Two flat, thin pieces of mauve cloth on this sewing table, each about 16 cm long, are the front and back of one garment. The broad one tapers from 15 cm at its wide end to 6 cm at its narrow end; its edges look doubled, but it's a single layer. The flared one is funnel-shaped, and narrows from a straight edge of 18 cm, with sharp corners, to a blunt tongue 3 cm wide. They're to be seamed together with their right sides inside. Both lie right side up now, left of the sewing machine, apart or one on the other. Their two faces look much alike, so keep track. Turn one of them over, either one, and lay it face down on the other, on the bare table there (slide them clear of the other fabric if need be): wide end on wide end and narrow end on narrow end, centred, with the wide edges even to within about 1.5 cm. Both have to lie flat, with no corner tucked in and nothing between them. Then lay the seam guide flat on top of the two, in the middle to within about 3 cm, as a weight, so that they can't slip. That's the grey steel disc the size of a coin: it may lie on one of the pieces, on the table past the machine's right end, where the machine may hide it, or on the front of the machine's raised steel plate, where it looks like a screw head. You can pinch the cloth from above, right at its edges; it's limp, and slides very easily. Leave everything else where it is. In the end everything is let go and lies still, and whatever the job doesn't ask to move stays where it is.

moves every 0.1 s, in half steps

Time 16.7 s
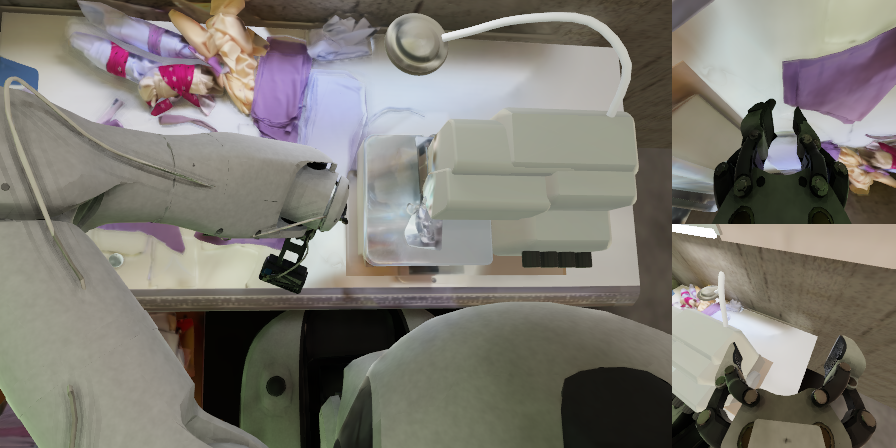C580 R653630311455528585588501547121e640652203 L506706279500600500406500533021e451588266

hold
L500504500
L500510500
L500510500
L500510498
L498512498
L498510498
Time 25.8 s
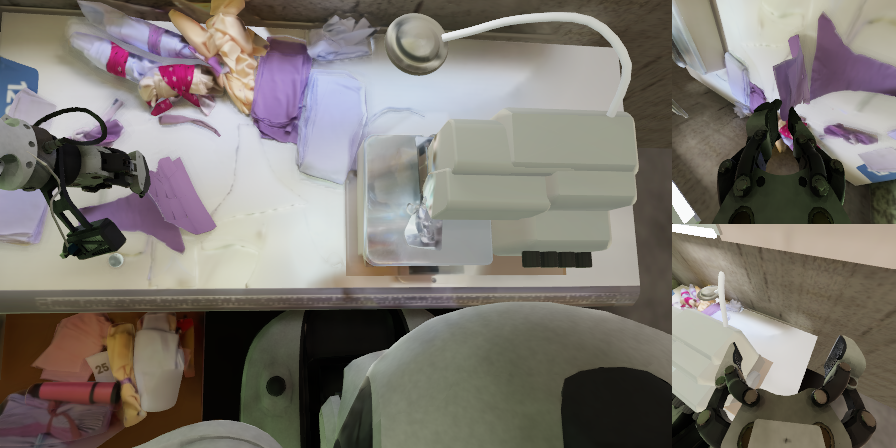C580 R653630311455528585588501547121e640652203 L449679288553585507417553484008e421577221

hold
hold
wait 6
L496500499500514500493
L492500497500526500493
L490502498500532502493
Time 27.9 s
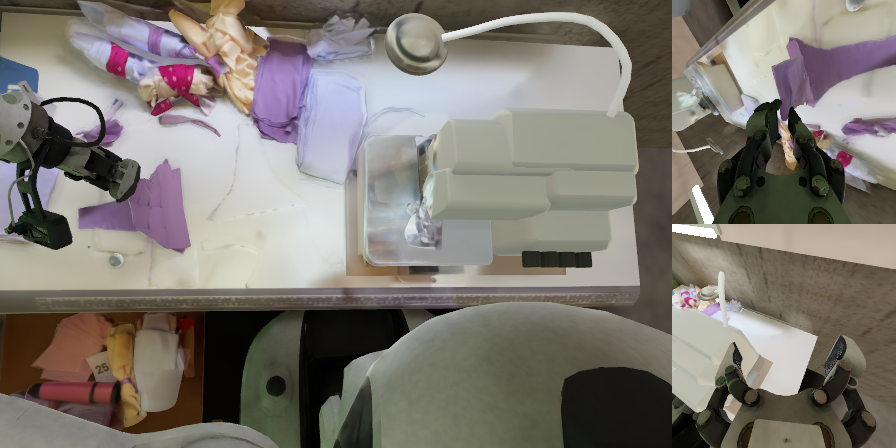C580 R653630311455528585588501547121e640652203 L445679286550585482419553523008e426576235

hold
hold
hold
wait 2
L486502498500492498493
L470504495499486496493
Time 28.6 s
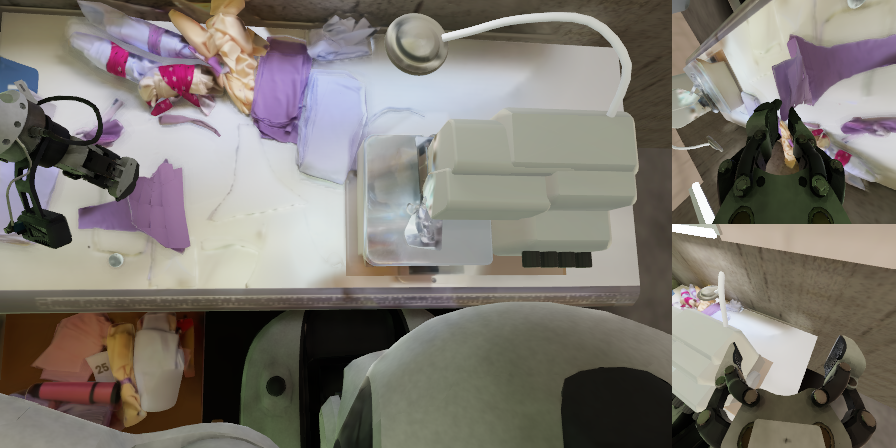C580 R653630311455528585588501547121e640652203 L444679286552584484419555521008e426577235

L457520491499478496493
L453534490498474498493
L447546487499472496493
L443552486499472496493
L462536487498482498493
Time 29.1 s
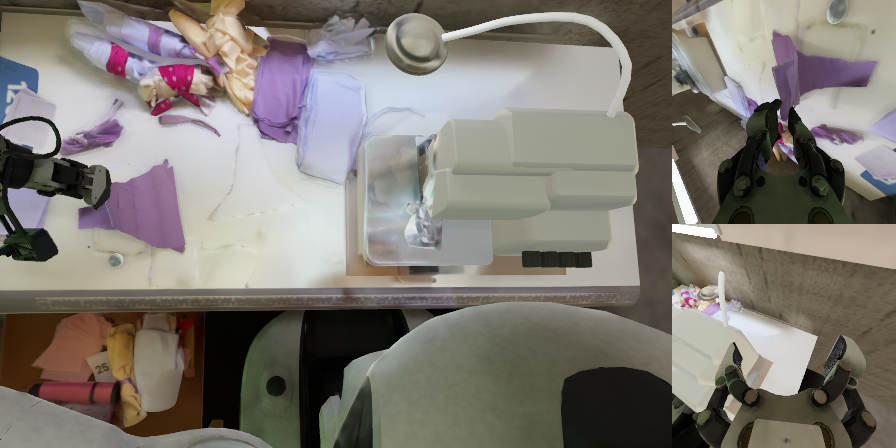C580 R653630311455528585588501547121e640652203 L432687284558581496419558503008e426583235

L467534490498484500493e500534498
L462540498498480498493
L471532491498486498493
L473530489498492502493
L474528498500490500493
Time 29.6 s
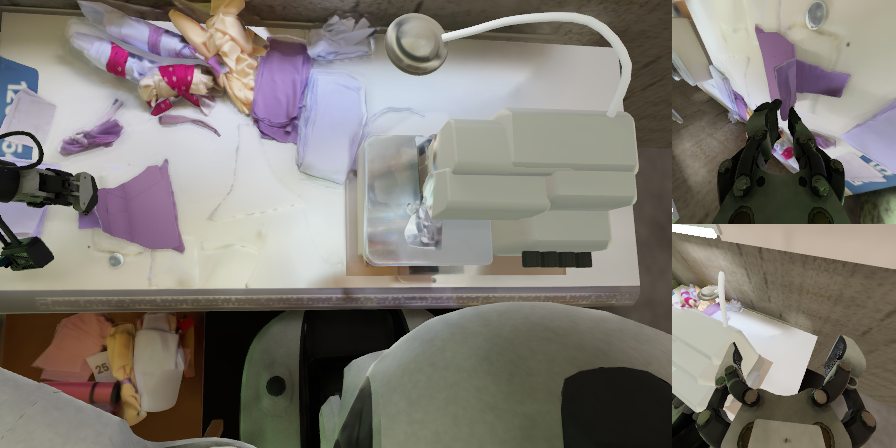C580 R653630311455528585588501547121e640652203 L425694284560580503420560493008e427591236

L473530493500490502493
L483520493
L488514496500496500493
L488514500500494500493e503528494
L487518496e503528492
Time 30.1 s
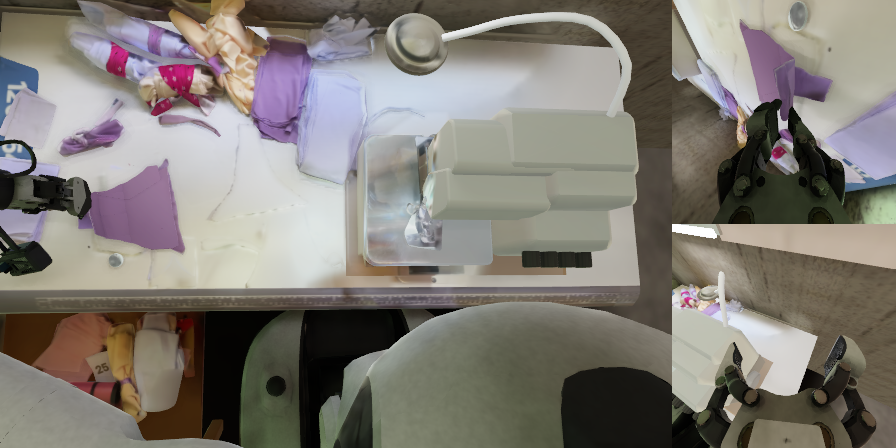C580 R653630311455528585588501547121e640652203 L421699283559581505420559489008e428596237

L488512498500496500493
L490510498500496500493
L492510499
L492510497500496500493
L492510499
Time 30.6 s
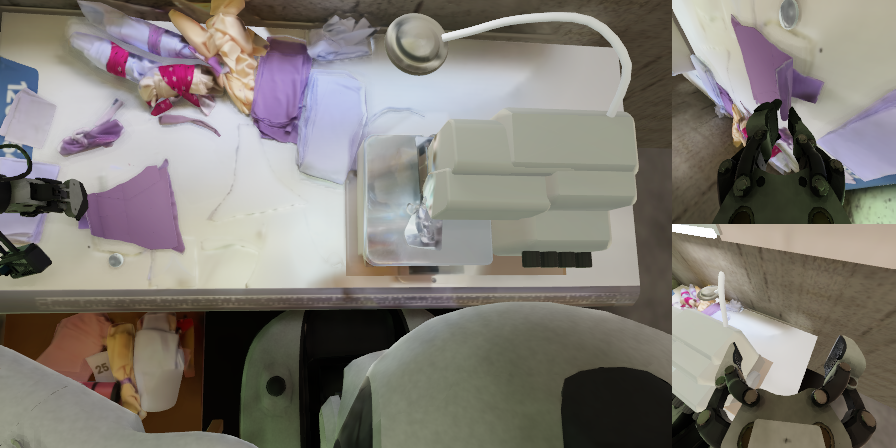C580 R653630311455528585588501547121e640652203 L419702282559581508421559486008e429600237

L494508497
L498504500
hold
hold
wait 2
L494502499
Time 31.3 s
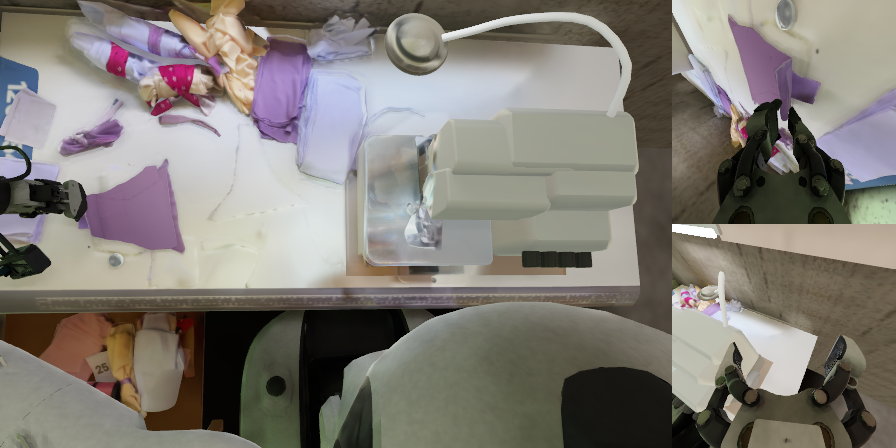C580 R653630311455528585588501547121e640652203 L419702282559581508421559486008e430602237

L490506496
L488508496
L492506497
L492506497
L492508497500498500493
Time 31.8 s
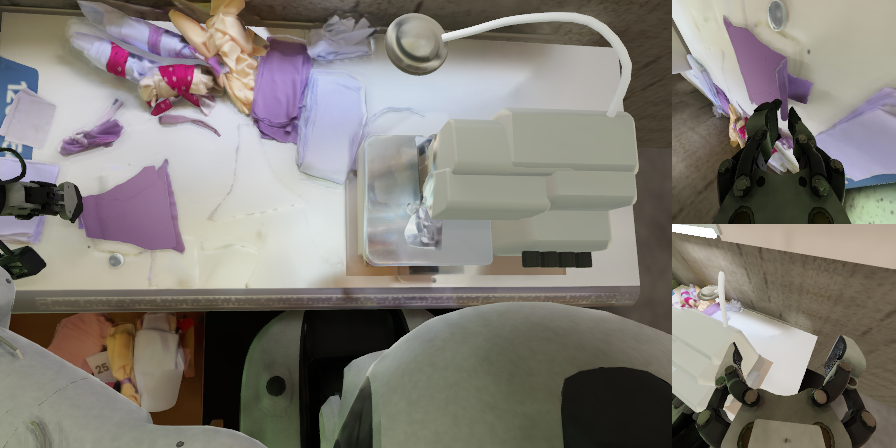C580 R653630311455528585588501547121e640652203 L416704282559581508421559486008e432606238

L490510496
L494506497500498500493
L494508497500496500493
L492510497
L493512495498496502493
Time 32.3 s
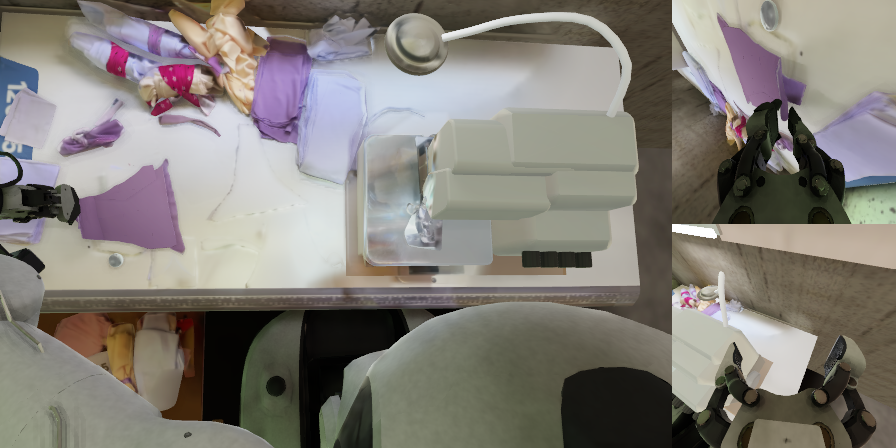C580 R653630311455528585588501547121e640652203 L415705281559581509421559484008e435612239

L496510497e509518497
L498504500
L500500502
hold
hold
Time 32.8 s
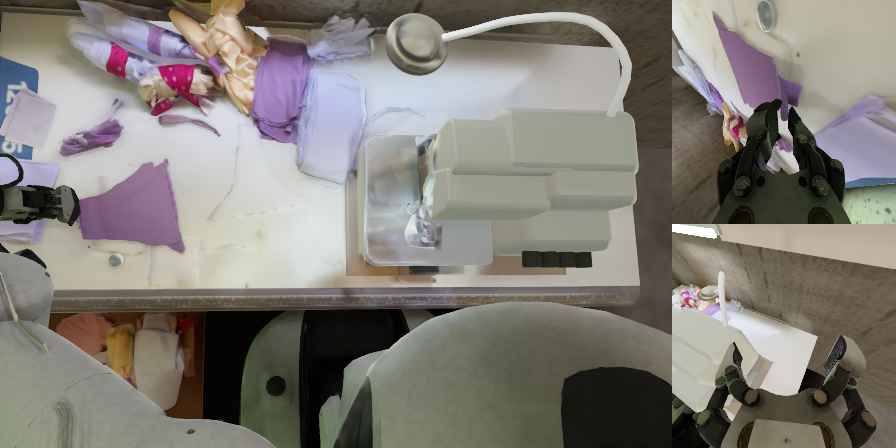C580 R653630311455528585588501547121e640652203 L414706281558581509421559483008e436614239

hold
hold
hold
hold
L502500502500504500493
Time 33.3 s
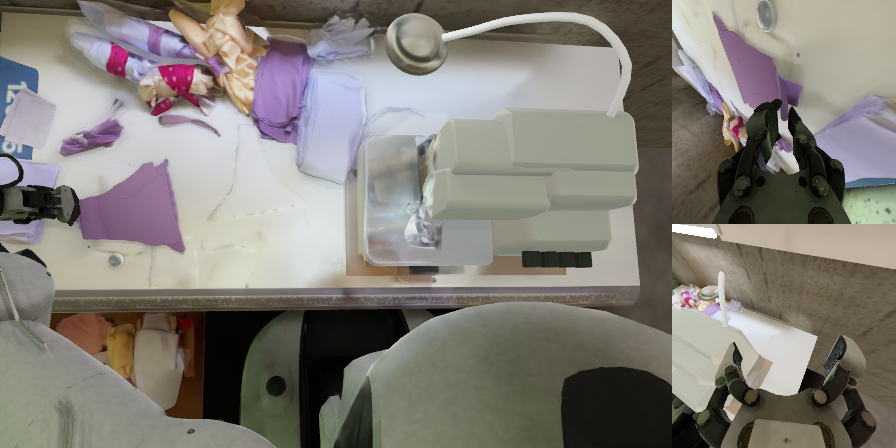C580 R653630311455528585588501547121e640652203 L414706281558581509421559483008e436615239

L504502503500510500493
L503502505500508498493
hold
hold
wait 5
L500500500500500500517
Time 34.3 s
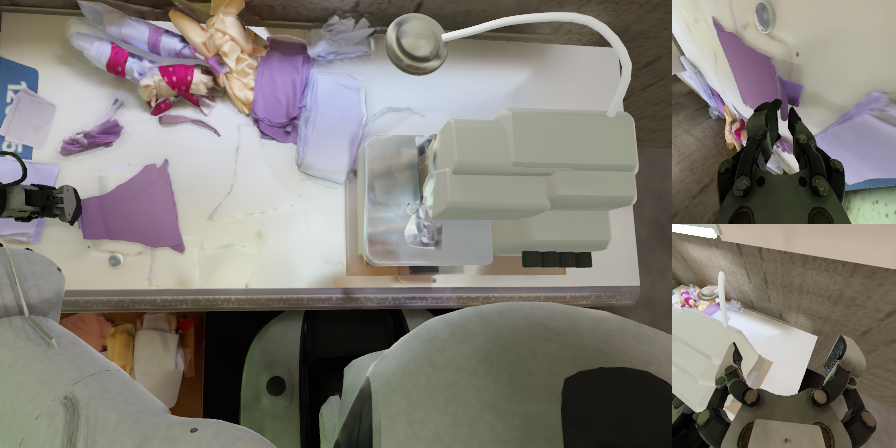C580 R653630311455528585588501547121e640652203 L415706281558581507420558486009e437616240

L500500500500500500517
L500500500500500500514
hold
hold
hold
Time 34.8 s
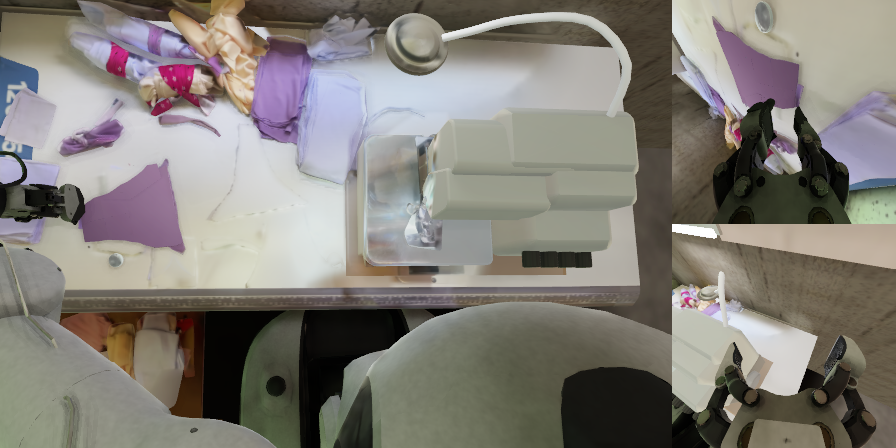C580 R653630311455528585588501547121e640652203 L415706281558581507420558486023e437615240

hold
L481474491
L462448484
L473454479501500516500
L501476472499504530500
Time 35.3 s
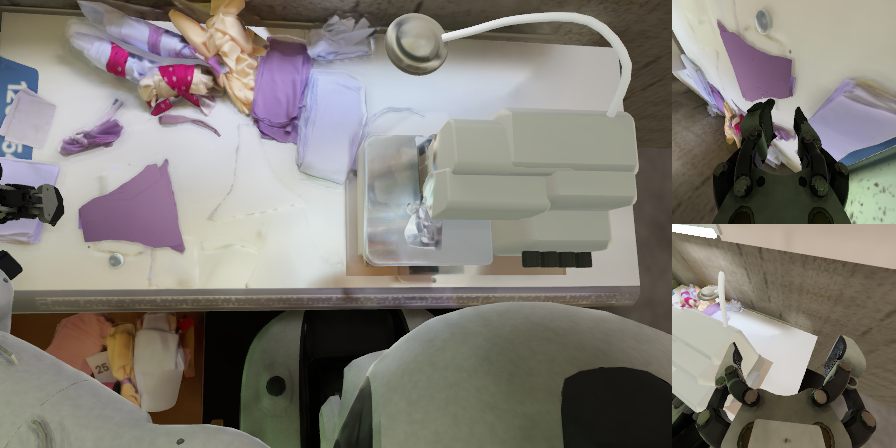C580 R653630311455528585588501547121e640652203 L409700279553584506417553484023e430604235

L534486455500510536506e424342388
L548486445501512541506e444382365
L558486455506512539506e464424366
L560486470508512538500e481458385
L562498470505510531505
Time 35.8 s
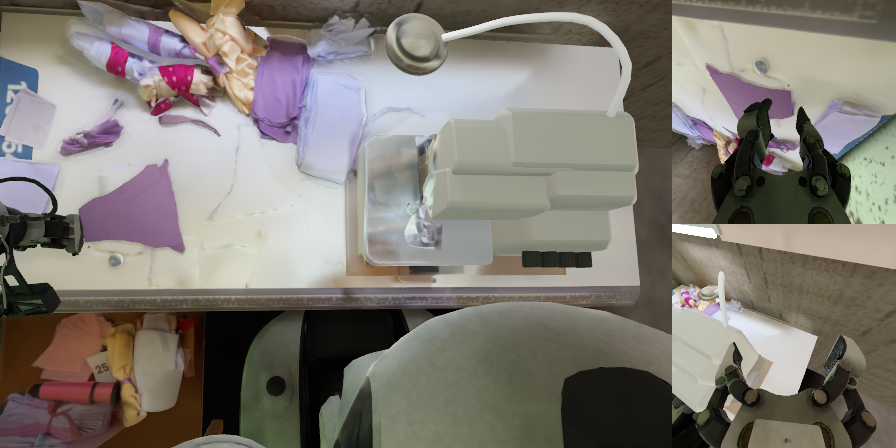C580 R653630311455528585588501547121e640652203 L417699267521598502403521490031e420583211

L554508469502506527500
L542508477499506516500
L533514483500504510500
L525520484500502510500
L524520480498502510500
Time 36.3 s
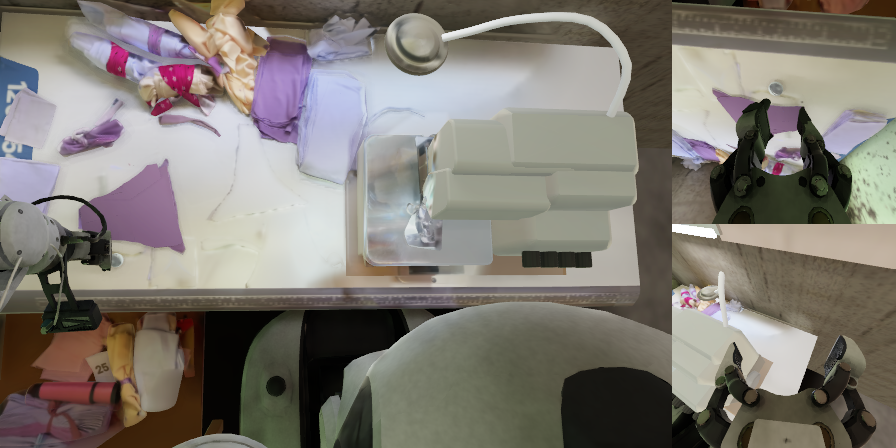C580 R653630311455528585588501547121e640652203 L426703262508600500401508491033e420583206

L518514487500504510500
L515508492503506509500
L511506496503504507500
L509504497503502507500
L509506495
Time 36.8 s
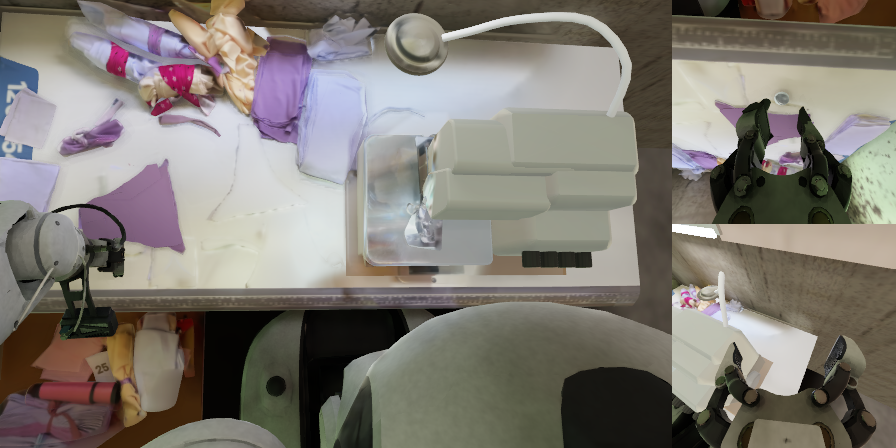C580 R653630311455528585588501547121e640652203 L429705260502600501400502493033e420581210

L509508493499502504500e504478537
L509508495e504472547
L505504493497504504500
L501502494
L501502496
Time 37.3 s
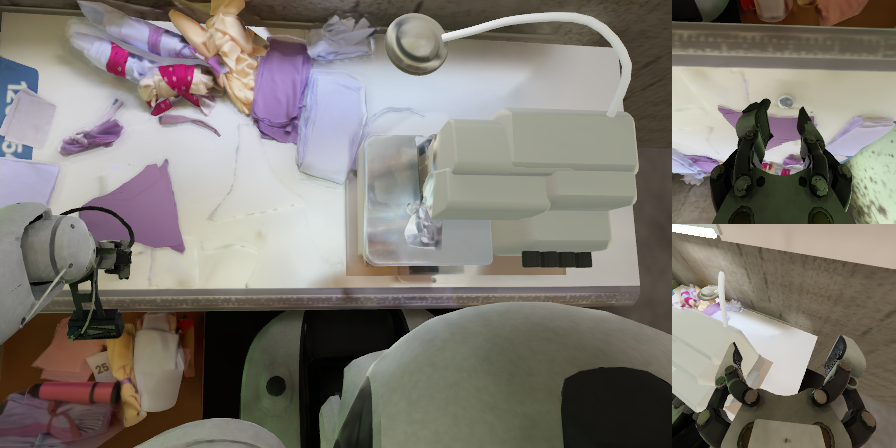C580 R653630311455528585588501547121e640652203 L430706259500600500400500495033e421577216

hold
hold
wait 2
L500506500
L500510500
L498510500
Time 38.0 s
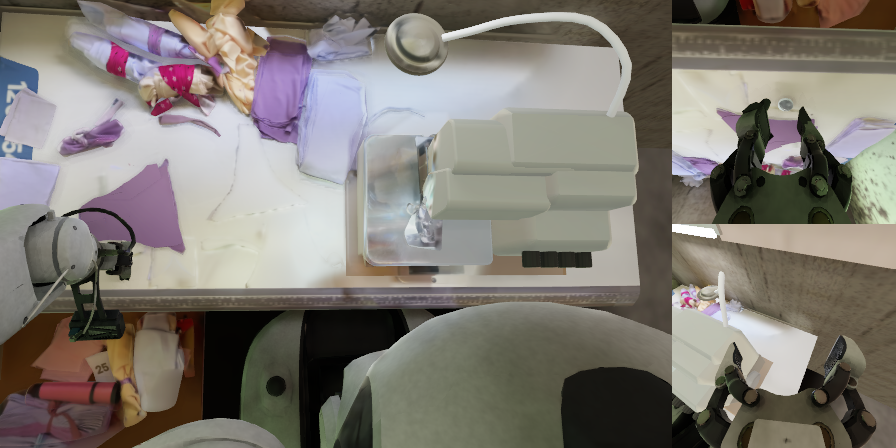C580 R653630311455528585588501547121e640652203 L430708259499600500400500495033e421577218

L500510500e510482546
L500510502e513480555
L494510497
L497512495
L500512500
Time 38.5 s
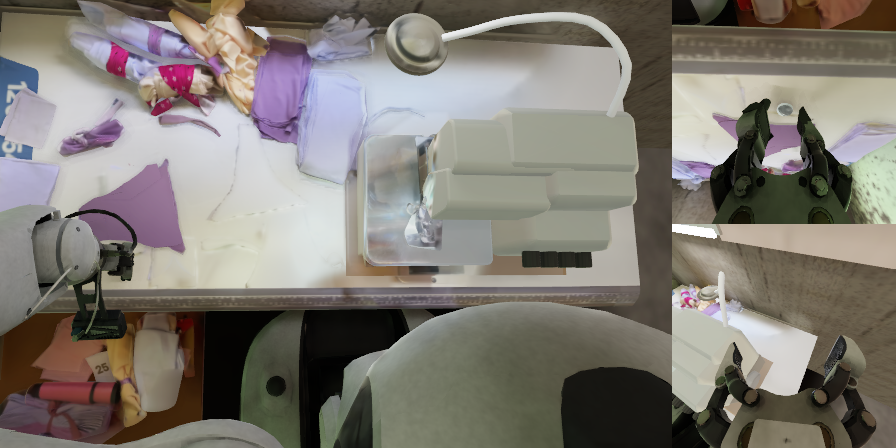C580 R653630311455528585588501547121e640652203 L430711259499600500400499495033e423575226

L500510502e510494534
L500506502e512490537
L496504497
L498506498
L500506498
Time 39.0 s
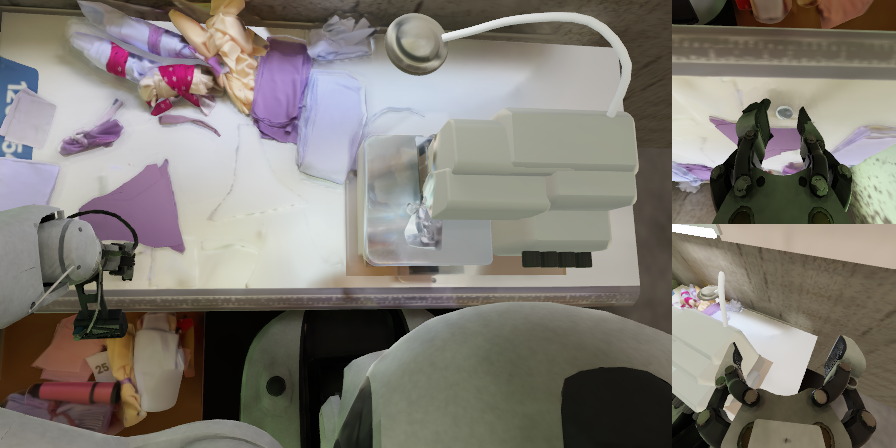C580 R653630311455528585588501547121e640652203 L430712259499600500400499495033e425574231

L502504502
L502504502e507498519
L500506502e509498522
L496506497
L500500500
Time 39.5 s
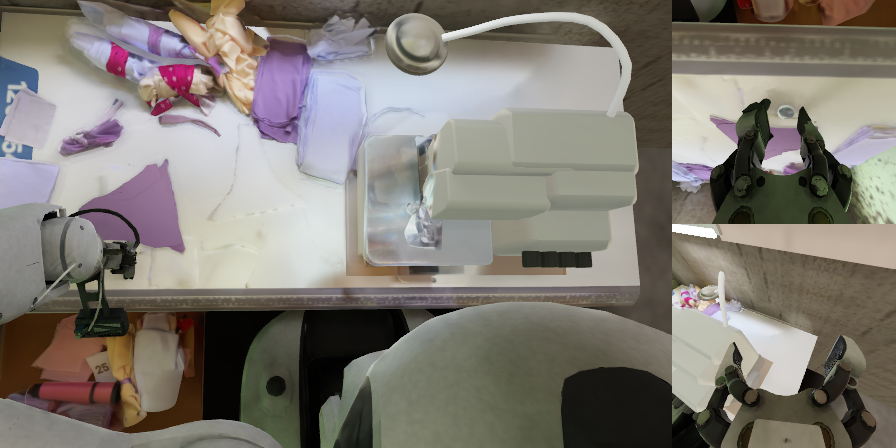C580 R653630311455528585588501547121e640652203 L430712259500600500400500495033e425574234

L500500500
hold
hold
L500498498500500500467
L500498498500500500467
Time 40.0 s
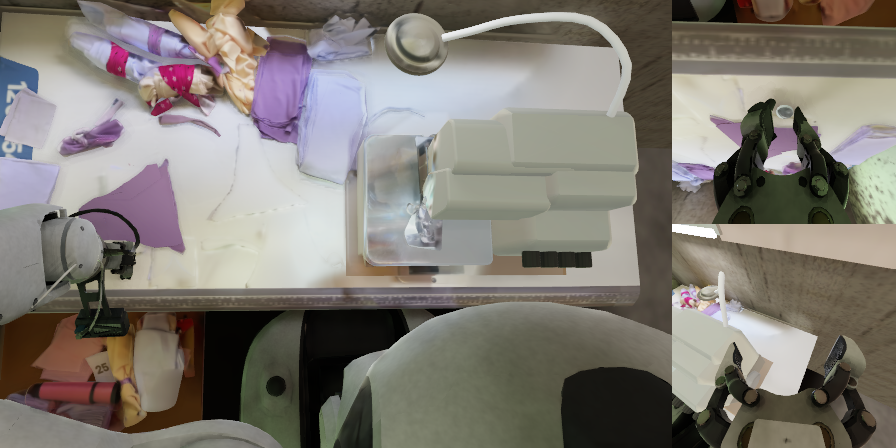C580 R653630311455528585588501547121e640652203 L430712259500600500400500495021e425573233

L499472504500500500478
L501446508500500500480
L500458512502500500480e503464492
L501484508502500500480e505484507
hold
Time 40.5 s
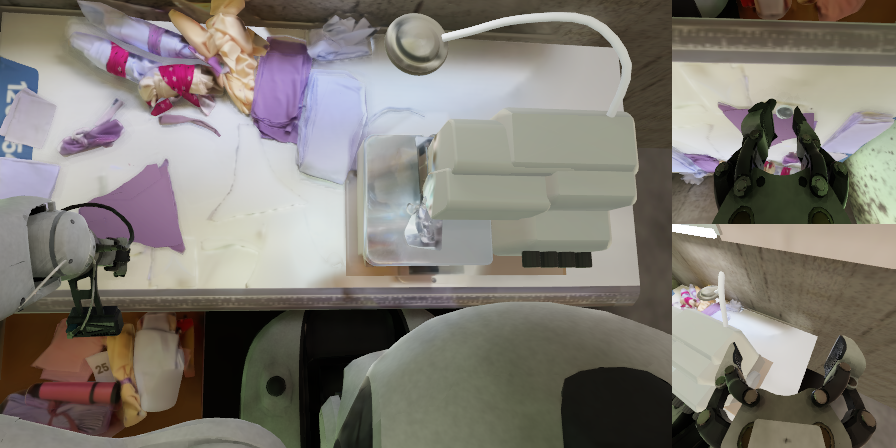C580 R653630311455528585588501547121e640652203 L430705260499600500400499495020e426568232

hold
hold
L507496530500494498490
L514494559500490498490
L515494567502490500490
L516496562500490500490
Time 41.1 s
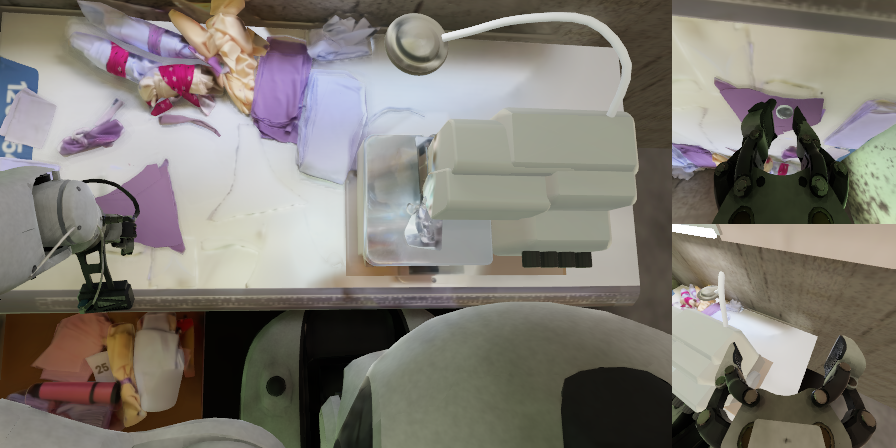C580 R653630311455528585588501547121e640652203 L433704270500600500401500488020e427569236

L515498555500488500490
L513500553502490500490
L510500538500492500490
L506510527
L505516519
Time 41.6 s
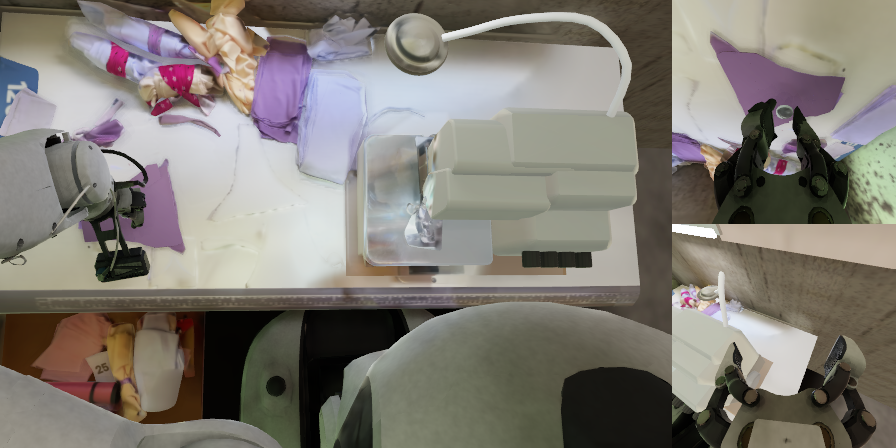C580 R653630311455528585588501547121e640652203 L435705280500600500402500481020e430572243

L504518511
L503516507
L501514504
L502512502
L502512502
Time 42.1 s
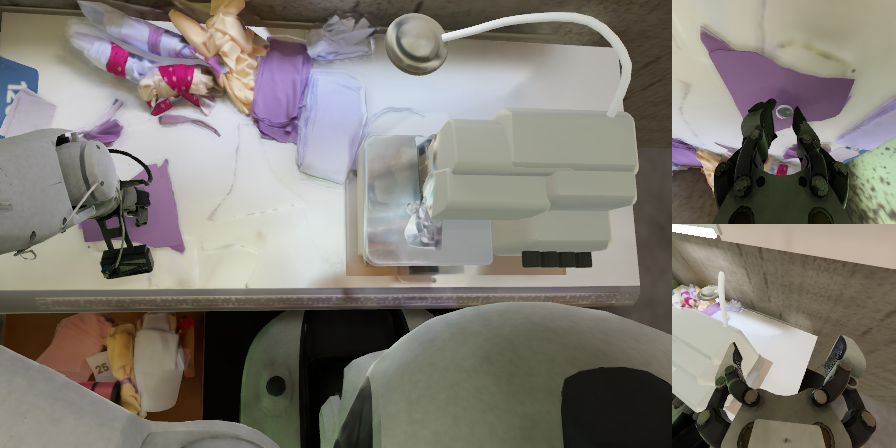C580 R653630311455528585588501547121e640652203 L435709281500600500402500481020e431574245

L502512502
L502512500
L502506502
hold
hold
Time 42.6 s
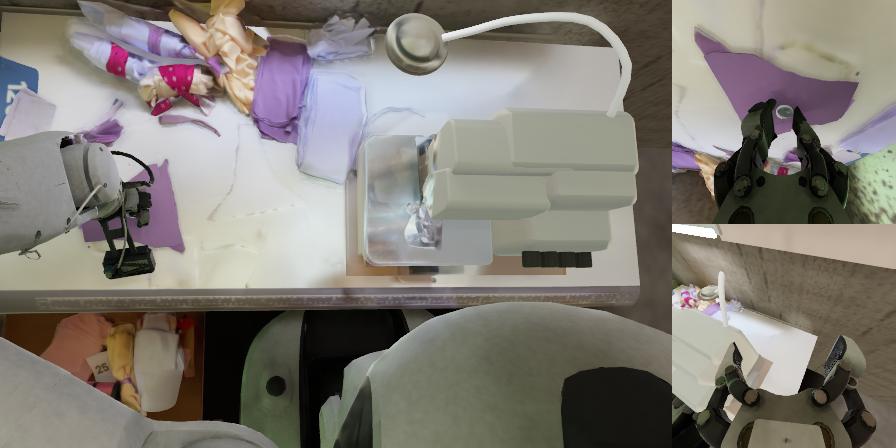C580 R653630311455528585588501547121e640652203 L436710281500600500402500481020e432576246

hold
hold
L500500500500500498514
L500500500500500500510
L498500500500500500509
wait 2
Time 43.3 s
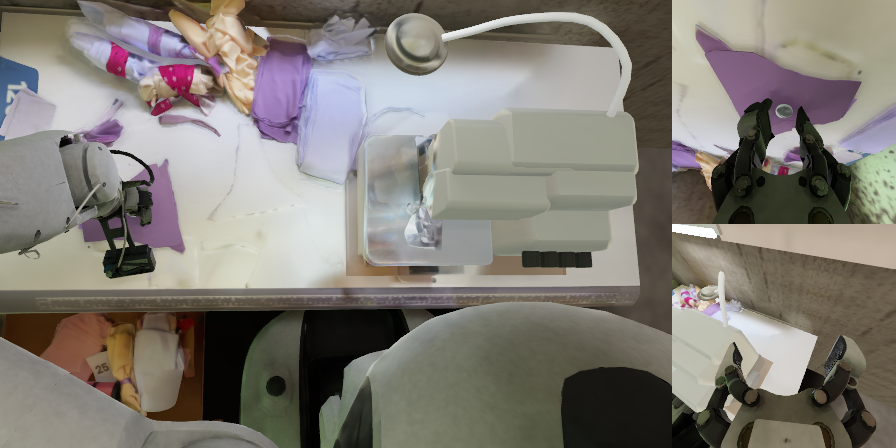C580 R653630311455528585588501547121e640652203 L436710281500600500402501481030e431575245

hold
L496458499
L492416499
L475400506502500500506
L458404507502500500506
